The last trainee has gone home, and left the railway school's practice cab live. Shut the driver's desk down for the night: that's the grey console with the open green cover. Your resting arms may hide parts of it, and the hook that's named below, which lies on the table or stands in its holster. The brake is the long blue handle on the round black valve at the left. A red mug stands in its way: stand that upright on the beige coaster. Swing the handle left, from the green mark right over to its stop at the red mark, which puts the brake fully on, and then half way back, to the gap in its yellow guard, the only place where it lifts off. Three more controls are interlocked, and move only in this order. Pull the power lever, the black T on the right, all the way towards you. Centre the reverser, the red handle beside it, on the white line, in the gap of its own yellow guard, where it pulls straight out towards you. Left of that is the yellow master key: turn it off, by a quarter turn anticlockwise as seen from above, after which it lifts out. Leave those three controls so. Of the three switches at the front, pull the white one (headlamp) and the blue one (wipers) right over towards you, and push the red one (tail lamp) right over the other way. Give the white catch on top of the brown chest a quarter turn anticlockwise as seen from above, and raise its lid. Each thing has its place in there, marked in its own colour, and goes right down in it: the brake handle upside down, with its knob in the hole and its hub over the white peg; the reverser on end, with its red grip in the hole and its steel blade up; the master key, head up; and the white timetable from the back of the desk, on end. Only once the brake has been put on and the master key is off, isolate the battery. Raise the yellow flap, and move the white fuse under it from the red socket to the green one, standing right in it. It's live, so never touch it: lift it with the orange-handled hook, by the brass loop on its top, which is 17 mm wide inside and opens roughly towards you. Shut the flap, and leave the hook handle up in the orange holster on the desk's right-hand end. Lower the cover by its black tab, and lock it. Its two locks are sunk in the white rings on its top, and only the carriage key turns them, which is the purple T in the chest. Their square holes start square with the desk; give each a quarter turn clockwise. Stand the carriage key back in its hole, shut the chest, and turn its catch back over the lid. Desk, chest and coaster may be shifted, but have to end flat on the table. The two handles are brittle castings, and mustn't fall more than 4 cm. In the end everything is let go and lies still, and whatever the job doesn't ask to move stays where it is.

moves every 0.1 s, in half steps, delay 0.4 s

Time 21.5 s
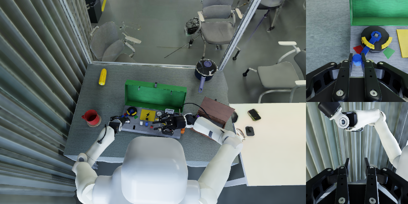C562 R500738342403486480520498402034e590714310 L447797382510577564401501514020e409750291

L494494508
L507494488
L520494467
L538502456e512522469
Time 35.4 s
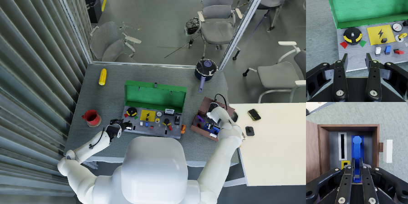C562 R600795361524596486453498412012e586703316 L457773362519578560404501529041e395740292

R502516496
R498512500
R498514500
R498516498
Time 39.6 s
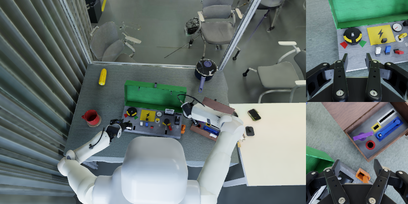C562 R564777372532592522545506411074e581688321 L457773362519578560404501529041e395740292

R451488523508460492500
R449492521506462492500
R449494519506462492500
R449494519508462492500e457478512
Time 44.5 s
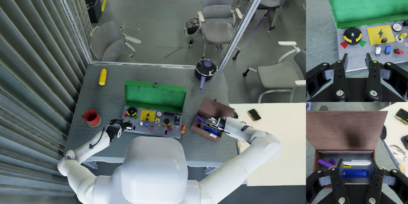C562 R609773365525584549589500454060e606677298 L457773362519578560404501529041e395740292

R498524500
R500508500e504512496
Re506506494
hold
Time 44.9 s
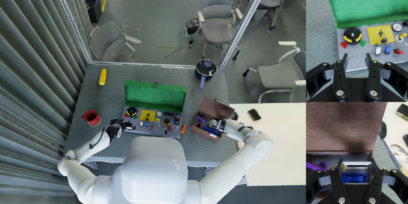C562 R612784366525584548589500454060e605684301 L457773362519578560404501529041e395740292

hold
hold
hold
hold
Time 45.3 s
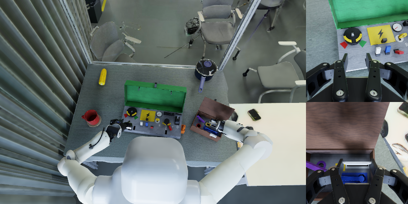C562 R612786366525584548589500454060e604686301 L457773362519578560404501529041e395740292

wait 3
R498504500496500502490
R498508500492502504490
R496512502
R496514502
R496516500
R496516502
R496512502
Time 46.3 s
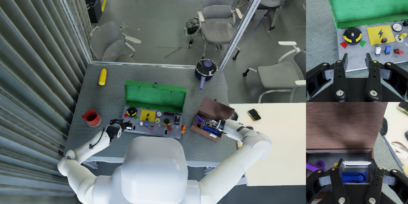C562 R613787366524586545588500453060e604687302 L457773362519578560404501529041e395740292

R496512500
R496512500
R496514500
R496514502
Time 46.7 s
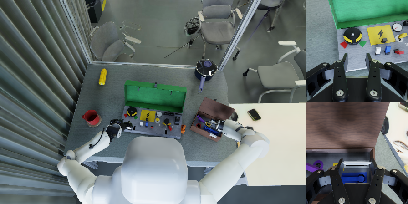C562 R613790366524586545588500453060e603689303 L457773362519578560404501529041e395740292

R496516502
R496514502
R496514500
R496514500
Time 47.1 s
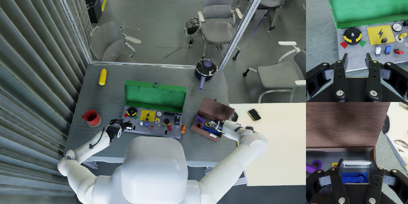C562 R613792365524586545588500453060e603691304 L457773362519578560404501529041e395740292

R496514500
R496508500
R498504498
R500500500
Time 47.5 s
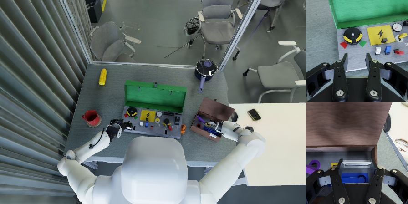C562 R613795366524586545588500453060e602693304 L457773362519578560404501529041e395740292

hold
hold
hold
R500500500500500500514
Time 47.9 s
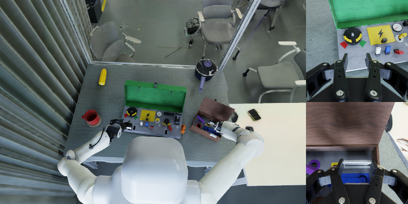C562 R612796366524586545588500453060e602694305 L457773362519578560404501529041e395740292

R500500500500500500505
hold
hold
hold
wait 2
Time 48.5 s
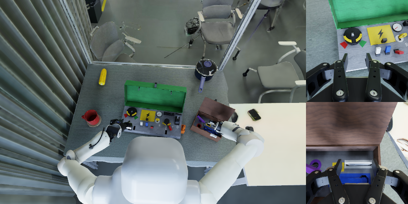C562 R612796366524586545588500453066e602693305 L457773362519578560404501529041e395740292

R500456500
R500414500
R481404513502496502460
R461422518500492502460
R431454524496486502460
R411476529494482502467e483492521
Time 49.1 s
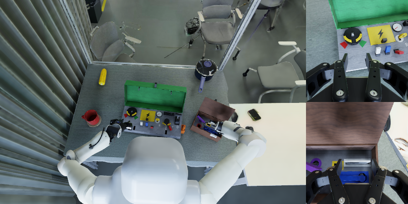C562 R612791365524587544588499453065e602690304 L457773362519578560404501529041e395740292

R392488532492478504478e474502531
R387494530492478504494
R386496532490476505500
R384494532490476505500
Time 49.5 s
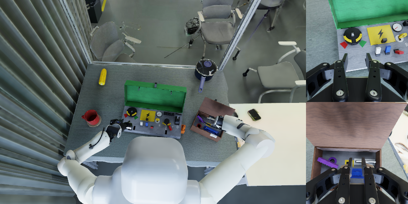C562 R603778368521588543591499459015e602680303 L457773362519578560404501529041e395740292

R388494538494480502500
R388498538494482502500e446516543
R390508542494486502500e442530541
R394516544496492502500
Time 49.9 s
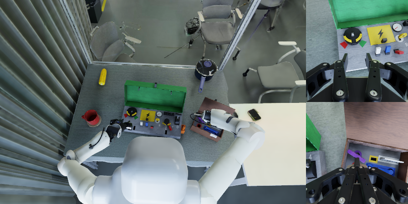C562 R581777374512591539596499473000e595681311 L457773362519578560404501529041e395740292

R408520539
R424520534
R447528527
R461534520
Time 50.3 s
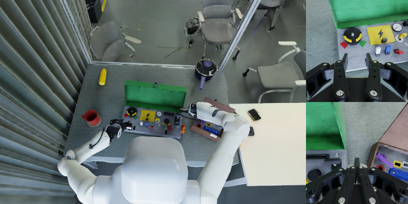C562 R560777382507593536599499483000e583684320 L457773362519578560404501529041e395740292

R478540509
R488542505
R496526500
R496510498e504514498
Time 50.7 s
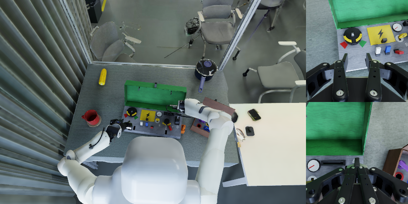C562 R547782389507593536599499485000e571690326 L457773362519578560404501529041e395740292

Re508508498
hold
hold
hold
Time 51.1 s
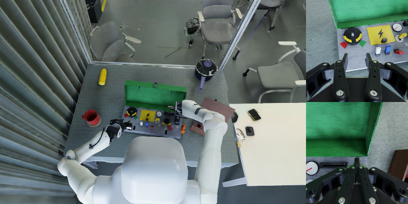C562 R545788390506593536599499485000e568695326 L457773362519578560404501529041e395740292

hold
R498518500
R498536500
R495532488
R495516480
R494502460
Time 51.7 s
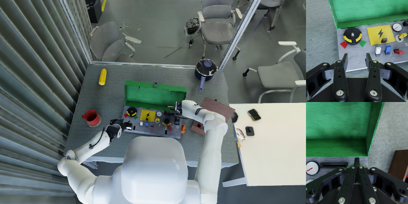C562 R545788390506593536599499485000e568697326 L457773362519578560404501529041e395740292

R493498444
R491502438
R491504446
R494504458
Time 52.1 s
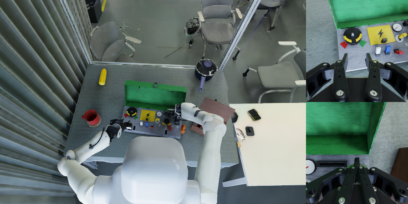C562 R545793387506593537599499485000e568699326 L457773362519578560404501529041e395740292

R494504464
R497504478
R497504490
R498484500
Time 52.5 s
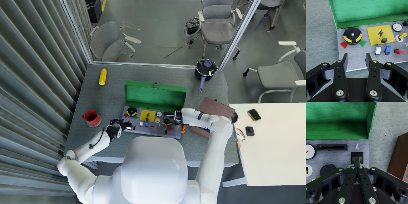C562 R543793377506593537599499485000e574698324 L457773362519578560404501529041e395740292

R500466504500498500500
R498464498500490502500
R497474490500484500500
R495486472500476500500
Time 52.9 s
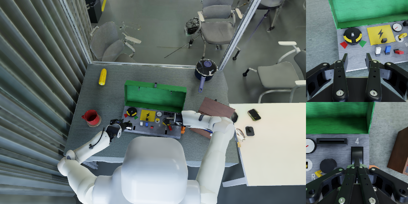C562 R543793374506593536599499485000e576697323 L457773362519578560404501529041e395740292

R490494462502470500500
R490500456500468500500
R488502459500468500500
R485516473500478500500
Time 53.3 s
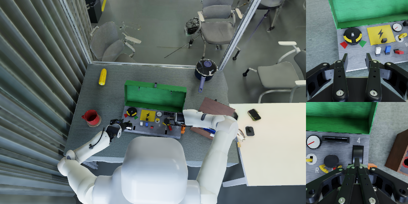C562 R542788372502593536600500494000e579692322 L457773362519578560404501529041e395740292

R479528489500488500500
R478536497500494500500
R480534503
R488520503
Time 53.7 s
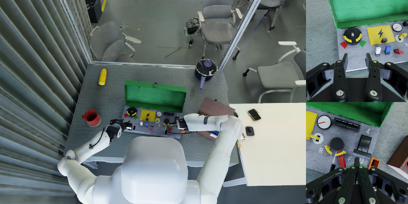C562 R540788364494593536599500516000e581690321 L457773362519578560404501529041e395740292

R492506500
hold
hold
hold
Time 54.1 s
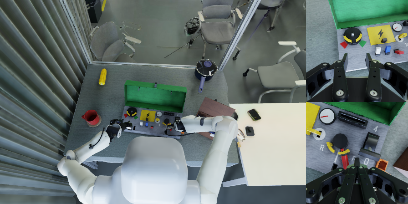C562 R537794363493593536598500519000e578694322 L457773362519578560404501529041e395740292

hold
hold
hold
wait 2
R500520500
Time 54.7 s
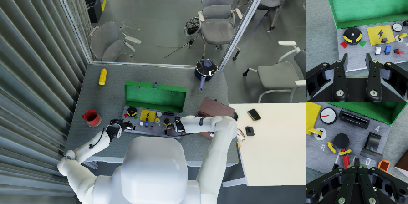C562 R536795363493593536598500520000e577695323 L457773362519578560404501529041e395740292

R500542500
R496540492498502500500
R491526488498506500500
R479510485500518500500 L534506500486498493486e537520514
R471504482500526500500 L568512500471498484486e564528535
R463504478498528502500 L587508507471498480491
R463504480498530502500 L583506510471496480500
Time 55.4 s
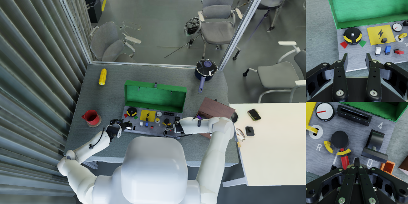C562 R535801363493593536598500518000e576699323 L457773362519578560404501529041e397741293

R465504484498526502500 L585506507469496480500
R469504488498524502500 L585506507469496480500
R497466490498514502500e500472508 L580506506471496482500
R520432491e525428509 L576506506471496482500
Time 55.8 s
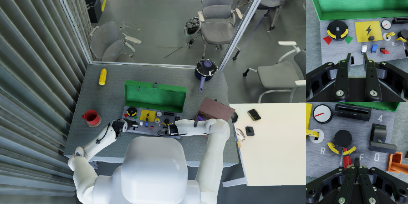C562 R531801361502593538600499498000e573705323 L470776362527586544405517526027e407744298

R546410508 L562504505477496485500
R558418503 L548502503481498489500
R556430499 L526500503490498493500
R550436501e533422484 L508496504e497490510
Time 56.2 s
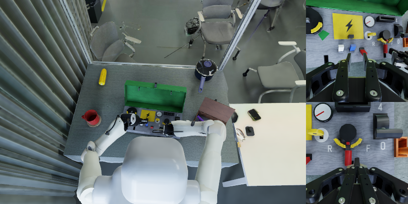C562 R528798358505593535599500485000e573706323 L486778362538589524408535517027e421746306

R540450500e517428489 Le486488509
R532458504 L496500504
R518478499 L498498502
R506492500
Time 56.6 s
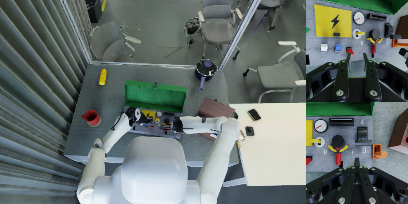C562 R538783357505593536599500485000e582692321 L495779363544588515410543511027e428745309

hold
hold
hold
hold
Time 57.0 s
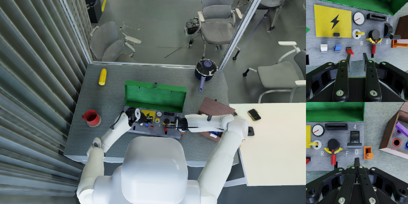C562 R543776358506593537599500485000e585683319 L494779363544588515410543511027e427744310

hold
L506502500e500498502
L520504497502504498500e504496506
L538506494502508496500e509492512
L555508489502508494500e515486517
L565512488502508494500e517482523
L567518484500508494500e519478525
L563522485e521476527
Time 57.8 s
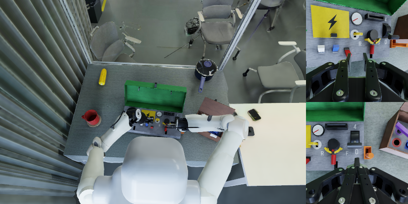C562 R543776358506593536599500485000e585682319 L497779363545588516411544513027e427743311

L553526485e521474527
L544530490502498502500e519472527
L532532494502496504500e519472525
L520534497502494506500e519474521
